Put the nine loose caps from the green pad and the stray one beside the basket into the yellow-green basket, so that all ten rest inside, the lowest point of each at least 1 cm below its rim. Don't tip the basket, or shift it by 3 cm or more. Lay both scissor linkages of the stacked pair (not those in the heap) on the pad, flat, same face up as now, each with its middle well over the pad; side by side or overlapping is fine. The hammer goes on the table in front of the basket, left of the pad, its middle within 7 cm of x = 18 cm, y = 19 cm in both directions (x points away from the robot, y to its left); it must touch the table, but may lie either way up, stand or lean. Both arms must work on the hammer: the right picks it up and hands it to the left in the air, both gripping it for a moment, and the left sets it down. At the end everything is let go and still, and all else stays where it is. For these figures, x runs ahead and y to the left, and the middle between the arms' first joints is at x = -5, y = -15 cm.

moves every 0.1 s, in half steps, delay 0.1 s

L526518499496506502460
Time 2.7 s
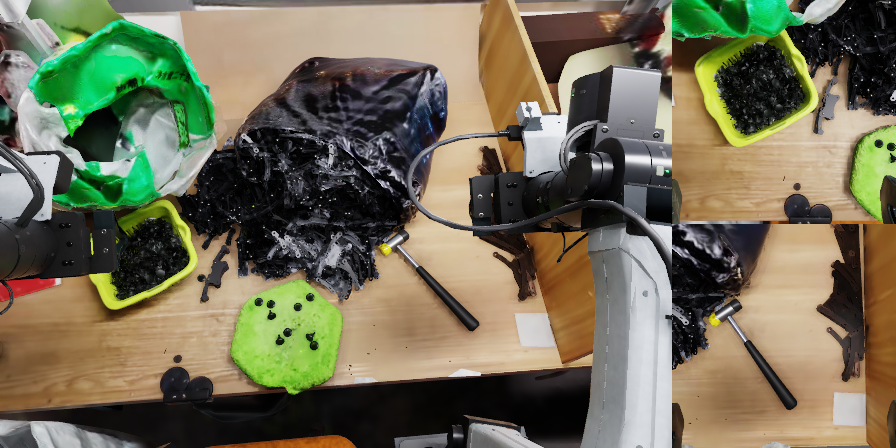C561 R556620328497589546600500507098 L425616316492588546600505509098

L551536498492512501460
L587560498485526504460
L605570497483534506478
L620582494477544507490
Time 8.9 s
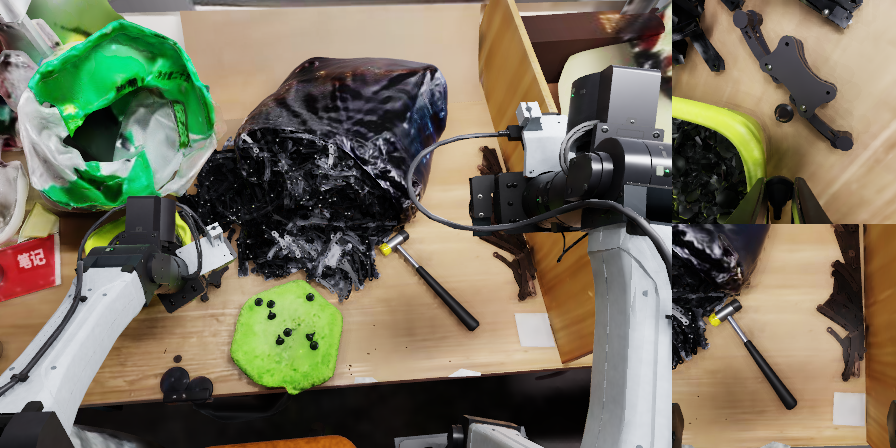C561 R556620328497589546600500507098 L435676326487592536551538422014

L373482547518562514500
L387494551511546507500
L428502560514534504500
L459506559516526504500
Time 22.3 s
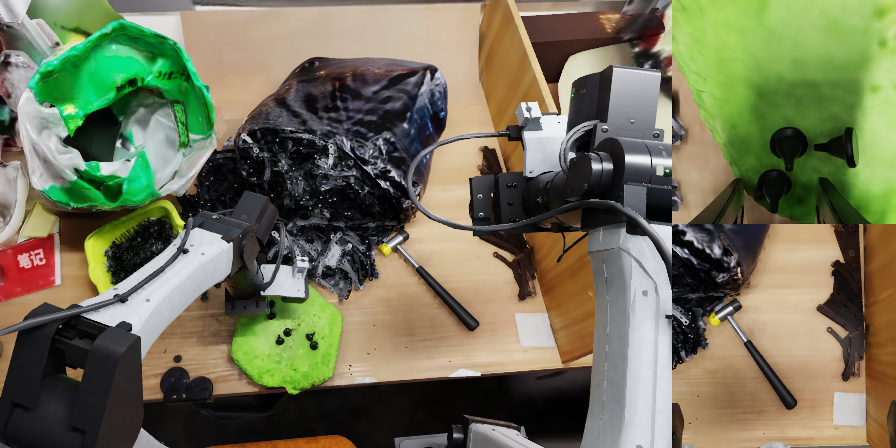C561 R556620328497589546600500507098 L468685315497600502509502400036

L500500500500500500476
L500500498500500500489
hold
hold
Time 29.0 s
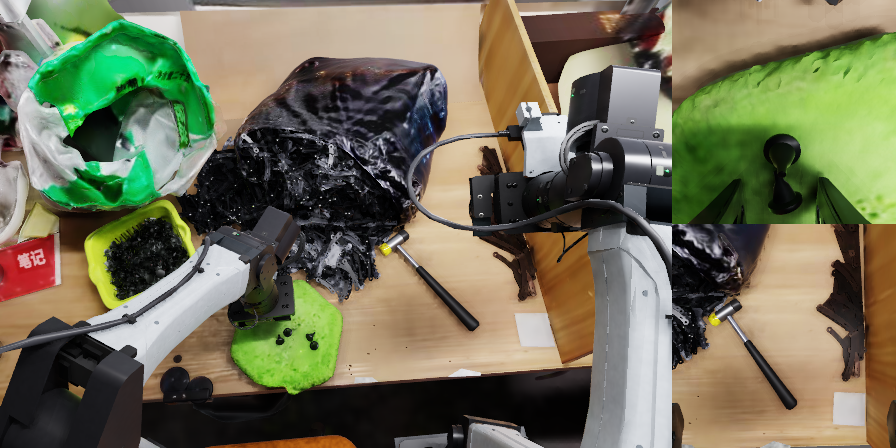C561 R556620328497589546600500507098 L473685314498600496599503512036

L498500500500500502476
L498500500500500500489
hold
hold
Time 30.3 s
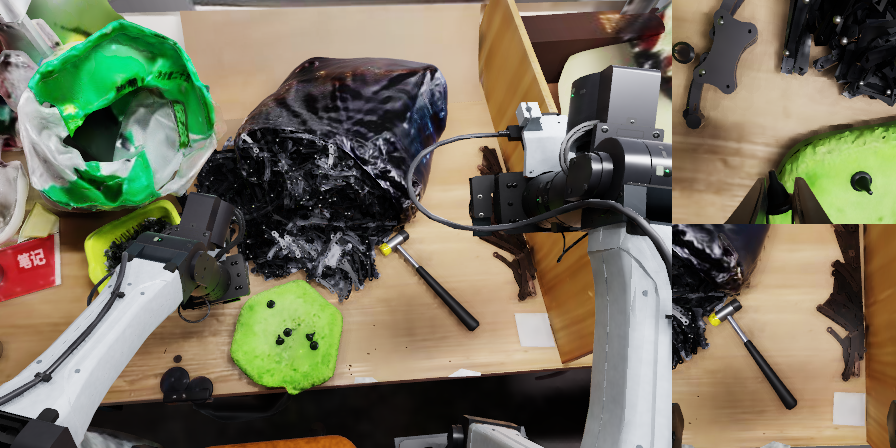C561 R556620328497589546600500507098 L456673322499598518598497522014

L340486525554498507500
L350486524548502506500
L370496526530510502500
L388504527516516500500
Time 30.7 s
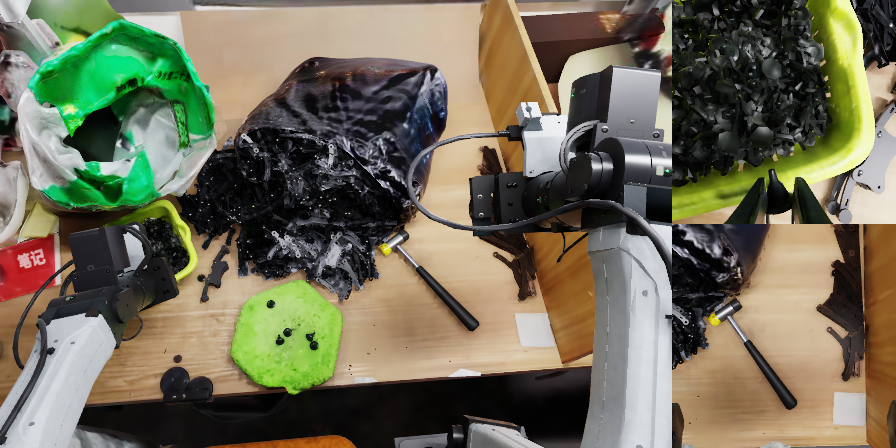C561 R556620328497589546600500507098 L421672327488585551594492534014

L434526530508520497500
L467528540512520499500
L491504539514518500500
L500494520508512499500
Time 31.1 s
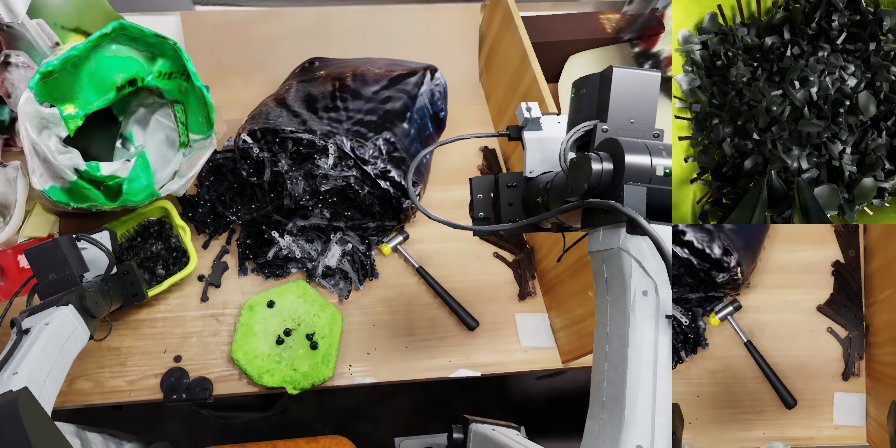C561 R556620328497589546600500507098 L410679330490584553595491531014

L501486512508508499500
L499482512508506499500
L499484512508506499500
L499484512508506499500
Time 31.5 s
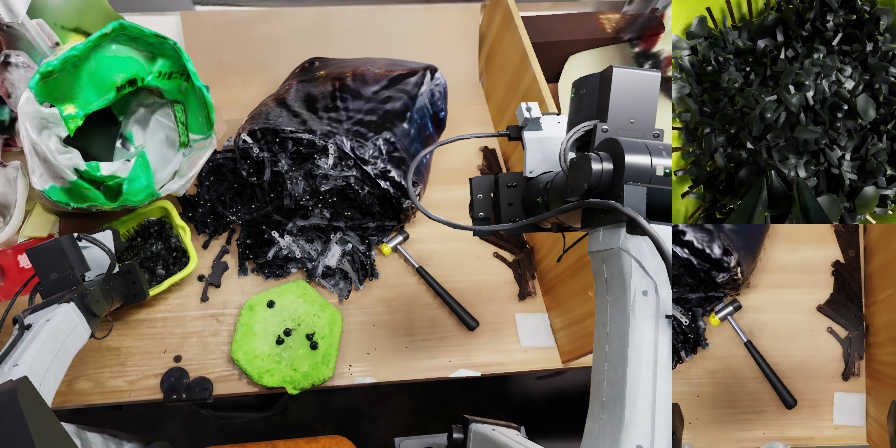C561 R556620328497589546600500507098 L410680330492584554595491529014

L499484510506504499500
L499486510
L497486510
L495488507
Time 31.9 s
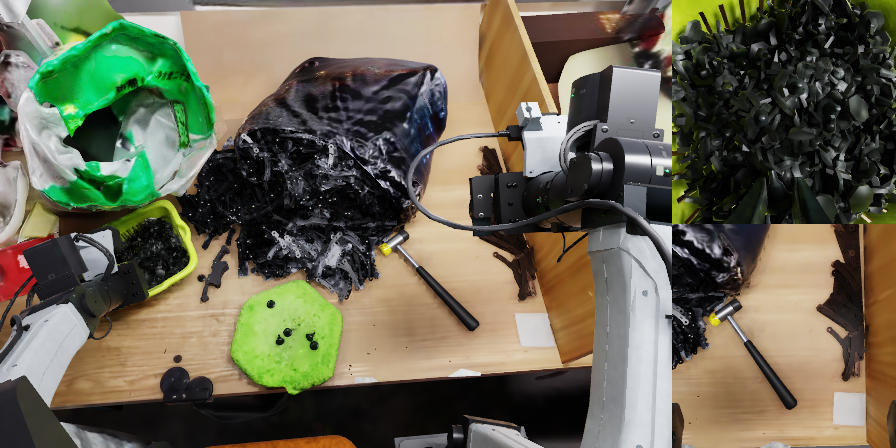C561 R556620328497589546600500507098 L410679331494583555596489527014

L495488507
L495492505
L498494504
hold
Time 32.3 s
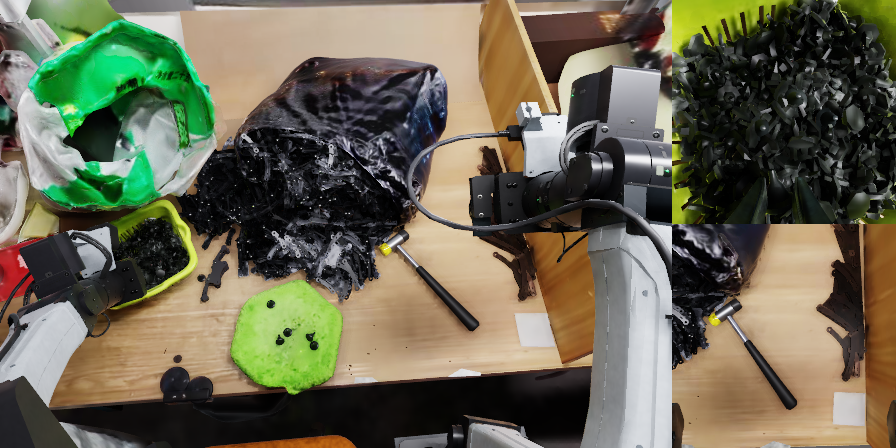C561 R556620328497589546600500507098 L410678332494582556596489526014

hold
hold
L506476483500500500522
L510450467500500502522
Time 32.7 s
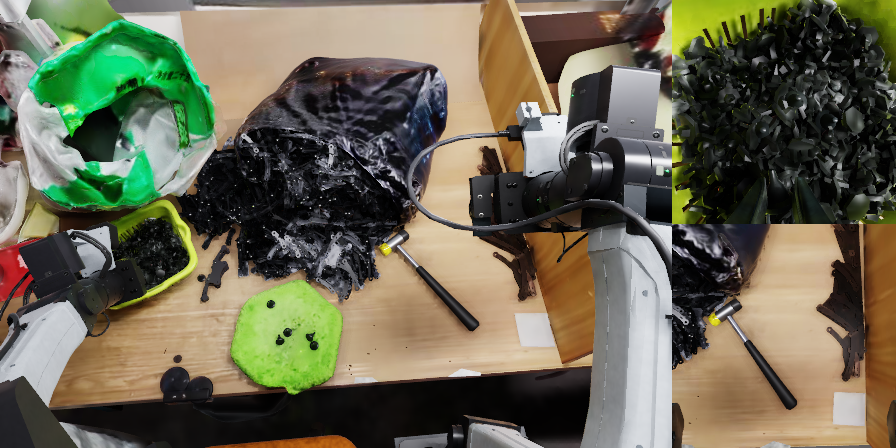C561 R556620328497589546600500507098 L410678331494583556596489527020

L553436460504500502511
L593436463507500505500
L633474466489518507500
L648522460467530510500
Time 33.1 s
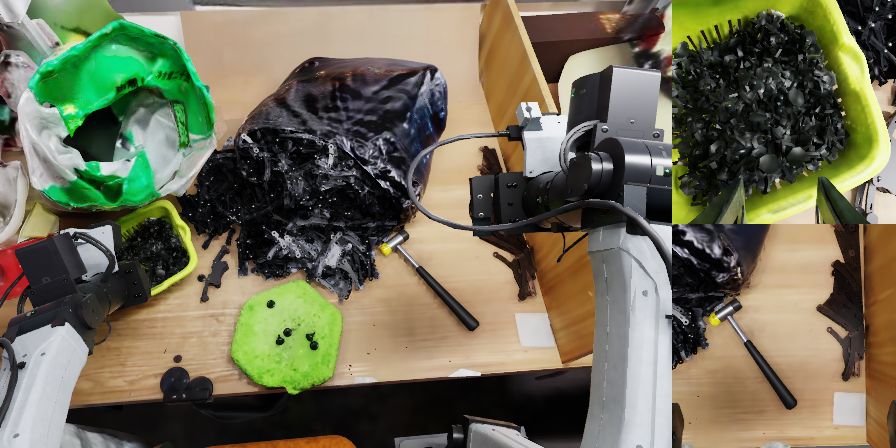C561 R556620328497589546600500507098 L417667327494581559597490524036

L629546465451544518500
L607532481451550524500
L592518493454558527500
L591516495456564529500
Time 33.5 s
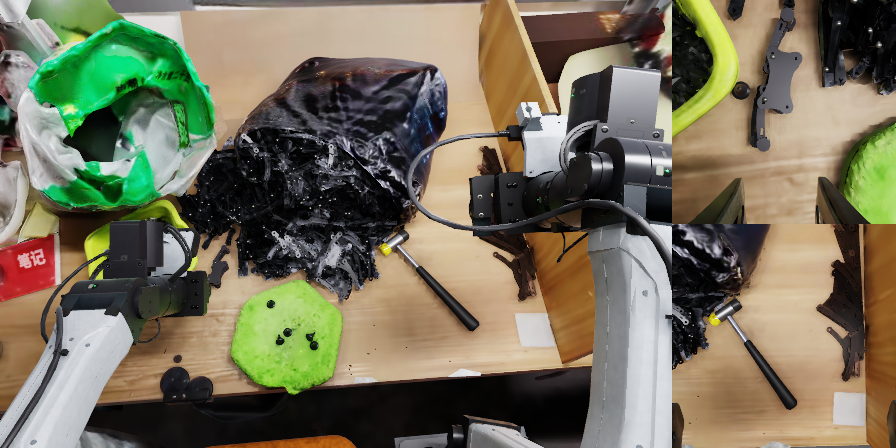C561 R556620328497589546600500507098 L446671320505594534600497495036

L598522492456570527500
L606524493456572527500
L597540494467558522500
L587554495478544517500
